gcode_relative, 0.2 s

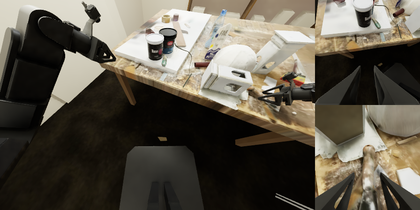R 503 -559 26, 49 41 -77, 64 -77 0, 61. L 568 216 207, 53 -38 -76, -58 -81 1, 32. Base. Camera 216 26 418, 51 0 -86, -1 -100 0

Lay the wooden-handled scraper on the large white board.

T1 G91 G1 X2.3 Y0.8 Z-3.8 A-0.2 B0.0 C-0.2 S61.6
T2 G91 G1 X0.0 Y0.0 Z0.0 A0.0 B0.0 C0.0 S32.5
